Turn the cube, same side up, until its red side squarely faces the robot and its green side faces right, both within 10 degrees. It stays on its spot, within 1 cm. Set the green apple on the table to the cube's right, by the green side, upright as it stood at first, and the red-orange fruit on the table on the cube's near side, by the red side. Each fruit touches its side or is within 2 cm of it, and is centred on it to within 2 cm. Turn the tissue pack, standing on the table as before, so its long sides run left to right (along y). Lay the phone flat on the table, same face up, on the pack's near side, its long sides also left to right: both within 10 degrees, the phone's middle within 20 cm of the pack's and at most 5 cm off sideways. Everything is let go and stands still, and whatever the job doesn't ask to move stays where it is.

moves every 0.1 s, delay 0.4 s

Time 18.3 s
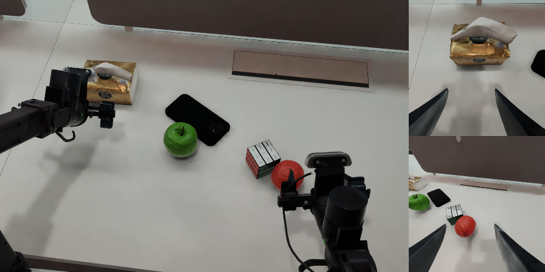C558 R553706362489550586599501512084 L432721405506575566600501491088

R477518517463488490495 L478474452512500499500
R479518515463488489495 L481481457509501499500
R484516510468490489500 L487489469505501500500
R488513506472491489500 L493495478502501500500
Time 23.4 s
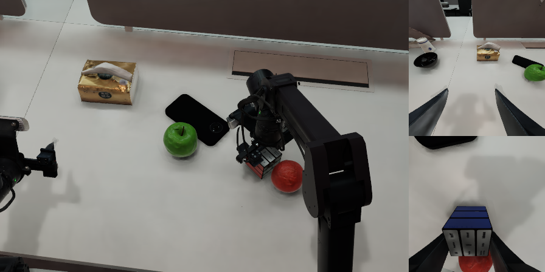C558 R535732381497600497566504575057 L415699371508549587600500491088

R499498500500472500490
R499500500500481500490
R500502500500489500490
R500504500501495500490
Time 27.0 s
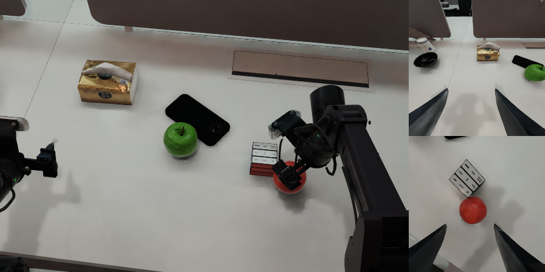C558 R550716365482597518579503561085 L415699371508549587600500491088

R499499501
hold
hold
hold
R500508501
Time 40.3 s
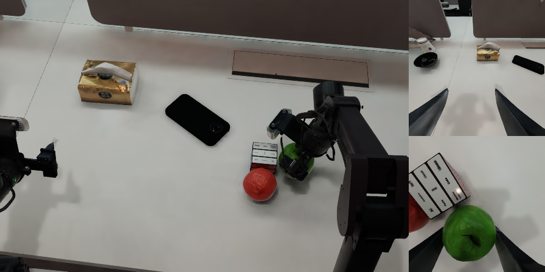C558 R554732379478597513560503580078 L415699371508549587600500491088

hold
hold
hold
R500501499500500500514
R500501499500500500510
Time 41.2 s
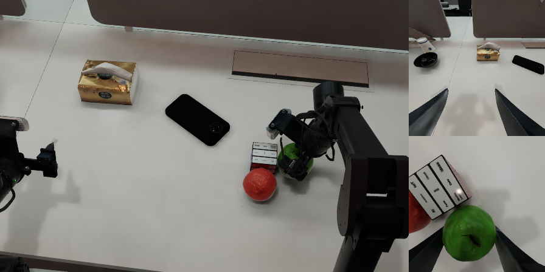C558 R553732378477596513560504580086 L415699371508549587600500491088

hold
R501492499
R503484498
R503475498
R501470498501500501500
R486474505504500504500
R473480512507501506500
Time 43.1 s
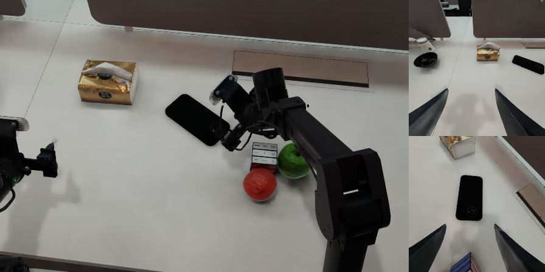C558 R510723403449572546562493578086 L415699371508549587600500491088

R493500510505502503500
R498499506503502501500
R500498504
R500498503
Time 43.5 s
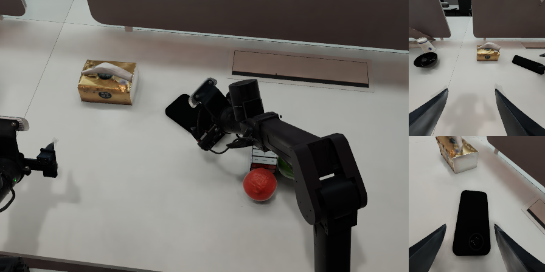C558 R499728409444563554563490577086 L415699371508549587600500491088

R500498503
R500498503
R501499502
hold
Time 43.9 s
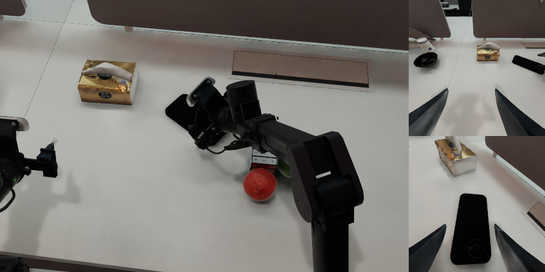C558 R499728410444562555563490577086 L415699371508549587600500491088

hold
hold
hold
R498506501
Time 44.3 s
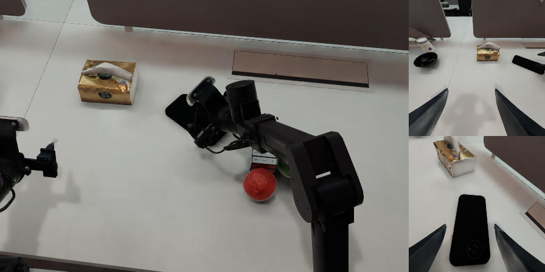C558 R499728411444561556564489576086 L415699371508549587600500491088

R496512502
R496517502500499500500
R496516502
R498514503
R499512504
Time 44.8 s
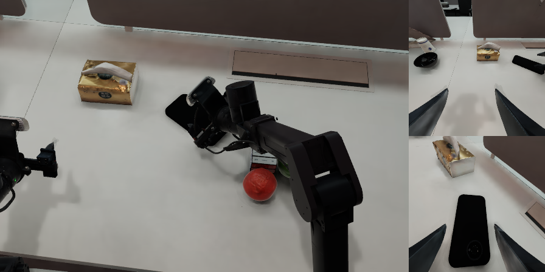C558 R498730411444561556564489576086 L415699371508549587600500491088

R501509505499499501500
R503506506497499502500
R501502504496499504500
R500503501494499506500
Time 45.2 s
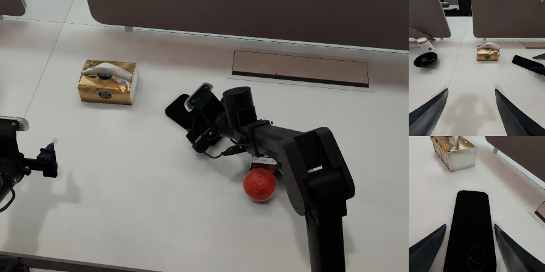C558 R497736412444561556564489576086 L415699371508549587600500491088

R500504499493499506500
R499504498493499506500
R499502498496499504500
hold
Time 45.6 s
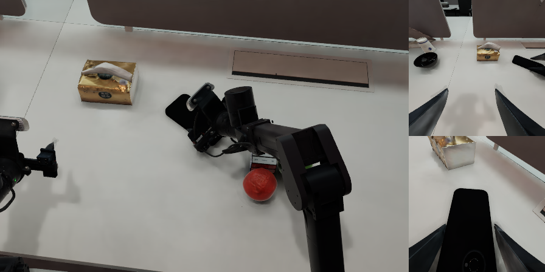C558 R498738414442561553564494577086 L415699371508549587600500491088

hold
hold
R499499499499499500460
R499500500499500500460
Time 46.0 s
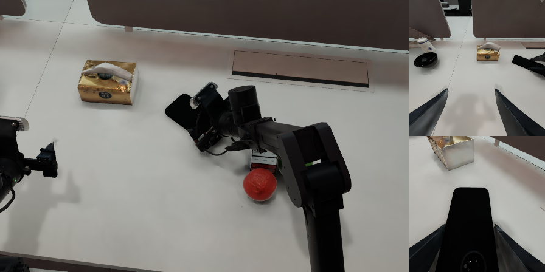C558 R498739413439561550564501577086 L415699371508549587600500491088

R500500500500500500460
R500500500500500500460
R500500500500500500460
R500491500
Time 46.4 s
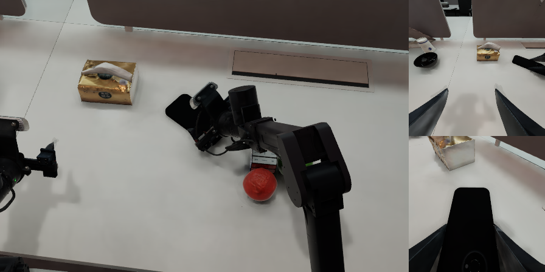C558 R498738413438561550564502577083 L415699371508549587600500491088

R500483500
R495479496500498500490
R490476494501495500490
R472478485503488501490
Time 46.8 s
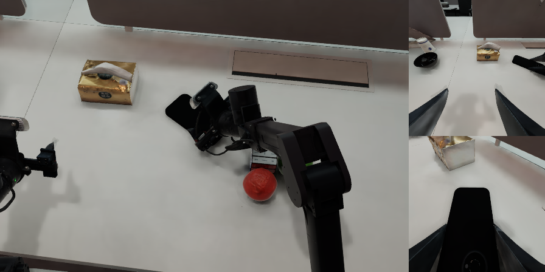C558 R498738413438561550564502577083 L415699371508549587600500491088

R458480475504481502490
R443483466504475503490
R436483464503473503490
R432483474504475503490
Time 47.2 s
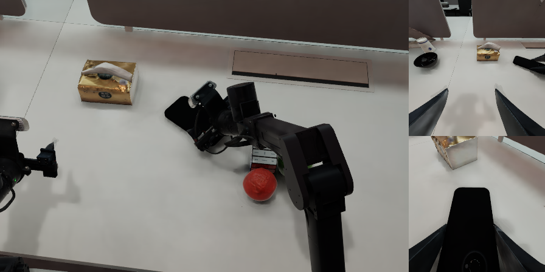C558 R496736410438565545561504579083 L415699371508549587600500491088

R431488481503477503490
R432491492502481502490
R433490500501484502490
R443489504501488503490
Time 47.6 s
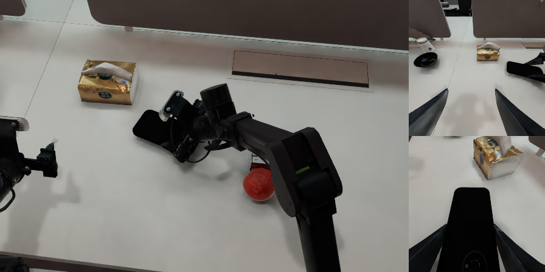C558 R473732398427563525535503594083 L415699371508549587600500491088

R452490503501490503490
R469499501500493502490
R480505499500494502490
R490507498500496502490
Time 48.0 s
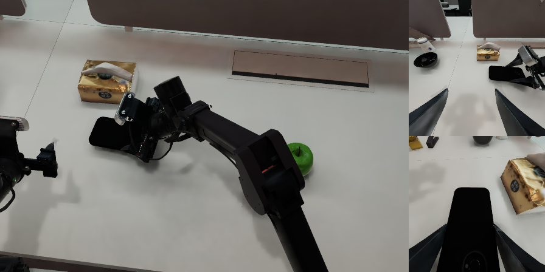C558 R449732398423563512517502599083 L415699371508549587600500491088

R494504499501497503490
R495499500502498504490
R495500499502498504490
R495499499502498503490
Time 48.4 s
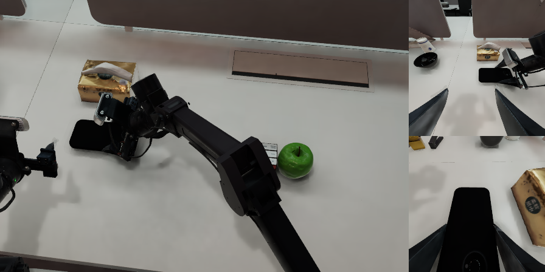C558 R442738399423564506512504599083 L415699371508549587600500491088

R496497499
R496497498
R496497498
R496497498
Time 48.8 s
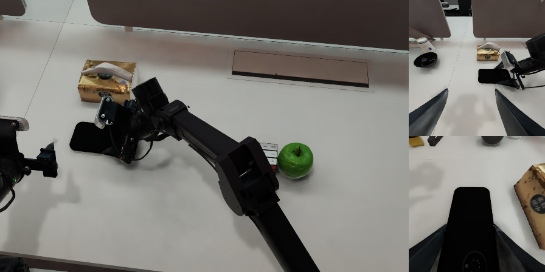C558 R441739399422562507511503599083 L415699371508549587600500491088

R496497498
R497497498
R497497498
R498498498
R498497498
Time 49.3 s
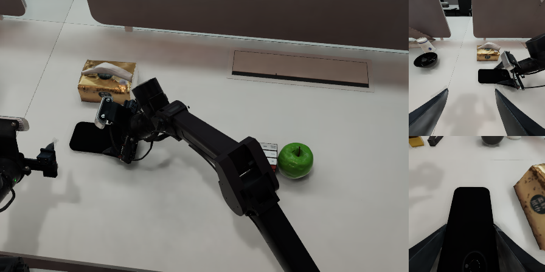C558 R441739399422562507511502599083 L415699371508549587600500491088

R499497498
R499498499
hold
R500498500
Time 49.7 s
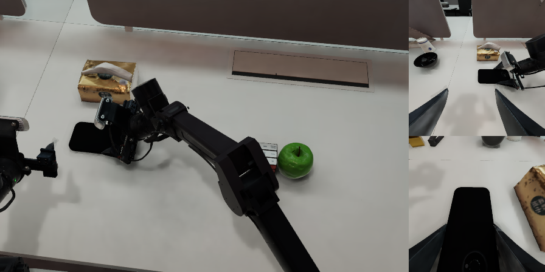C558 R441739399422562507511502599083 L415699371508549587600500491088

hold
R501499502
R501499502
R501499502500500500514
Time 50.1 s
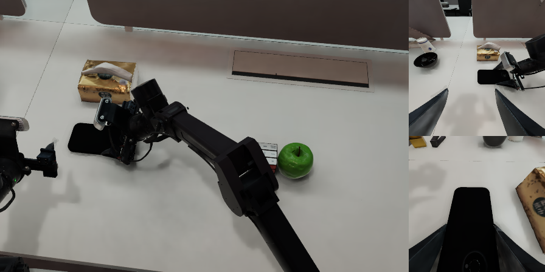C558 R440738398421561506509502600083 L415699371508549587600500491088

R501499502500500500505
R501499502500500500505
R503504501
R503506500
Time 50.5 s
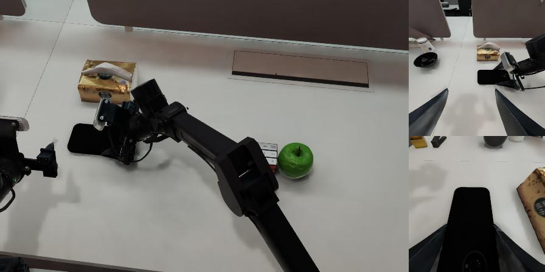C558 R440738398421561506509503600083 L415699371508549587600500491088

R503505500
R504497500
R505488500
R512480498500503499500
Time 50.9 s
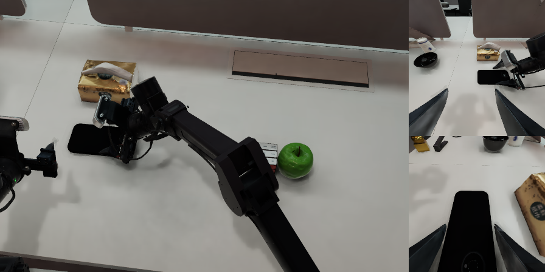C558 R440737399420560505508502600087 L415699371508549587600500491088

R517474497502505501500
R531476493502511502500
R543482490502516503500
R554482488502520503500
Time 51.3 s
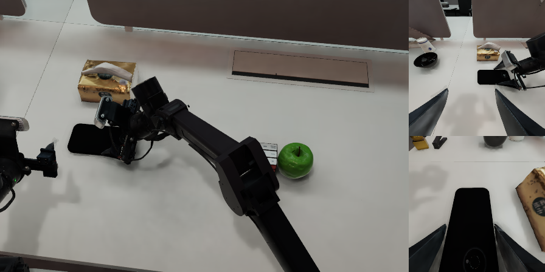C558 R442735398422562505510504599087 L415699371508549587600500491088

R558479488504523504500
R560478487504524504500
R560479486504523504500
R561480486503523504500
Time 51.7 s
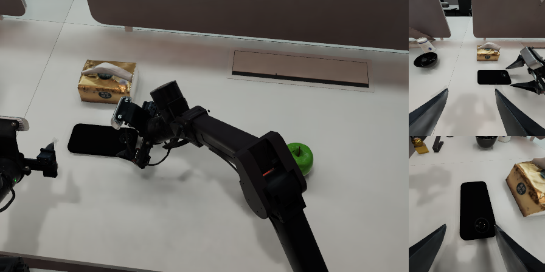C558 R458730391423562518526504597087 L415699371508549587600500491088

R562481486503523504500
R563482485503524503500
R563483484503524503500
R563484483503523503500
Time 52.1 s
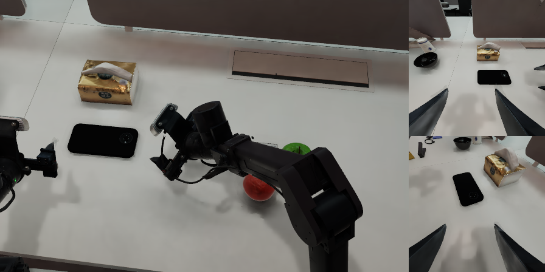C558 R482723384430559541552502585087 L415699371508549587600500491088

R564484483502523502500
R564485482502523502500
R565488481501523501500
R565490480501523501500
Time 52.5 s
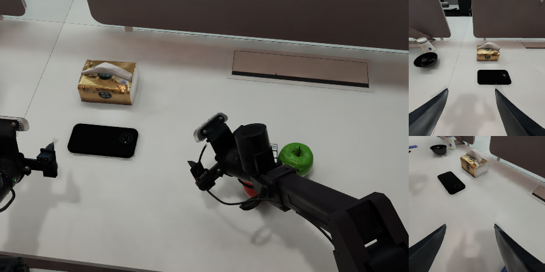C558 R506716376443555562574501567087 L415699371508549587600500491088

R566490479501523501500
R566491478500523501500
R565491478500522500500
R563492478500522500500
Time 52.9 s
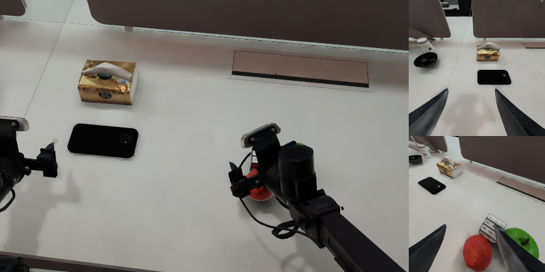C558 R530709369462550578590501543087 L415699371508549587600500491088

R560492477500520501500
R551494480499517501500
R542494483499514500500
R529494489500509500500
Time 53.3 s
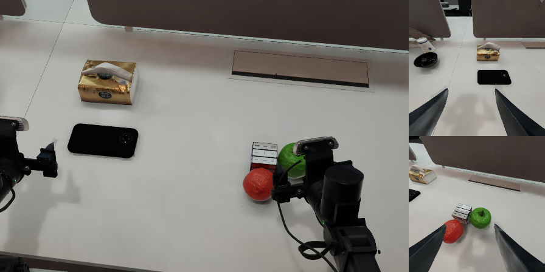C558 R556703361487547587599501514087 L415699371508549587600500491088

R520495493501506500500
R509497498
R503499500
hold
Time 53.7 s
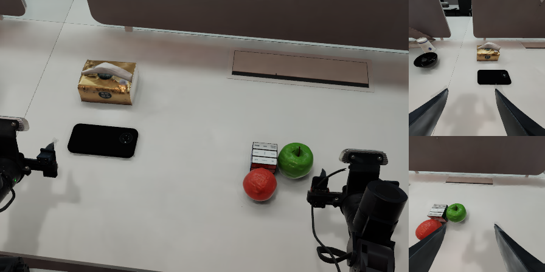C558 R574700354507547588600502491087 L415699371508549587600500491088

hold
hold
hold
hold
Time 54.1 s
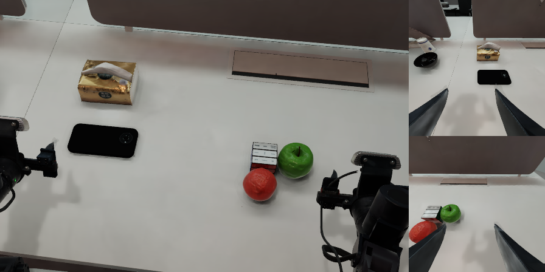C558 R575700353508546588600502491087 L415699371508549587600500491088

hold
hold
hold
hold
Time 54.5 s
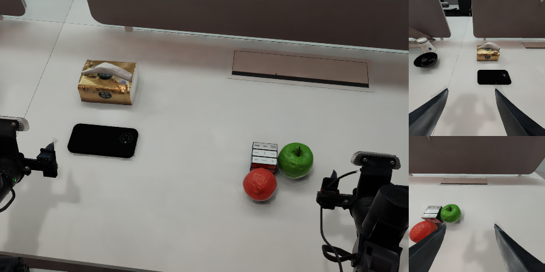C558 R575700353507546588600502491087 L415699371508549587600500491088

hold
hold
hold
hold
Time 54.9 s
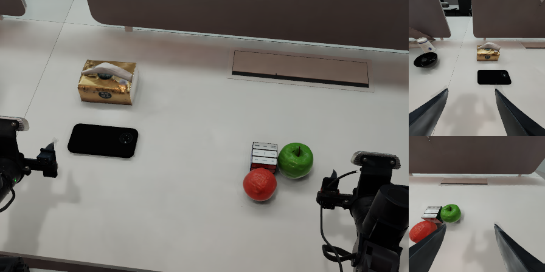C558 R575700354507546588600502491087 L415699371508549587600500491088

hold
hold
hold
hold
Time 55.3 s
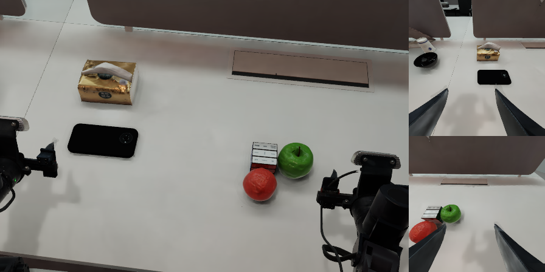C558 R575700354507546588600502491087 L415699371508549587600500491088

done
